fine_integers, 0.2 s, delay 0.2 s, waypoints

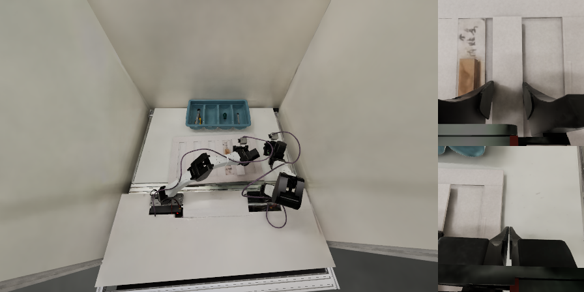R 322 -358 94, 87 5 -49, 5 -100 -1, 2. L 306 -171 46, 81 5 -59, 4 -100 -2, 53. Camera -181 -1 968, 51 -3 -86, -3 -100 1
32232,-35754,9436,-26767,-610,-15756,243,30566,-17079,4640,-27650,-448,-14029,5309

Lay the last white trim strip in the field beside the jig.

32250,-35765,9469,-26859,-593,-15863,220,30946,-17144,3791,-28044,-468,-13255,1198
